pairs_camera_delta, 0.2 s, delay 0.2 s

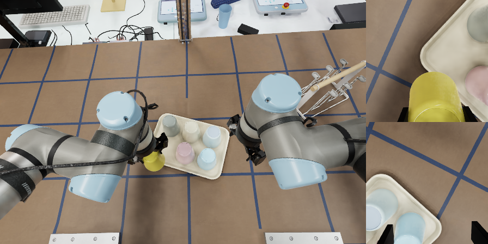R 183 79 636, 5 42 91, 47 79 -39, 88. L -105 109 651, 5 42 91, 88 -44 16, 61. Camera 795, -5 -41 -91

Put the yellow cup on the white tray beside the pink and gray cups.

R: position x=+23 y=+1 z=+1 rotation rx=-0.1 ry=-0.1 rz=+0.0 grip=-1 | L: position x=+8 y=-22 z=+26 rotation rx=+0.0 ry=+0.0 rz=+0.0 grip=-40
